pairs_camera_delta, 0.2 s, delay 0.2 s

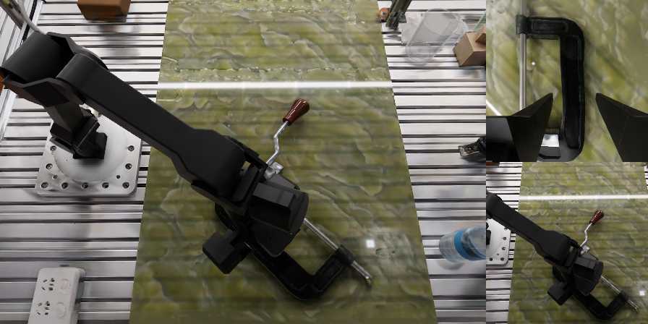R 35 139 606, 27 58 77, -70 67 -25, 55. Camera 709, -1 -37 -93

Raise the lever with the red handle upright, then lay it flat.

position x=+1 y=-3 z=-7 rotation rx=-0.1 ry=-0.3 rz=-0.4 grip=+1
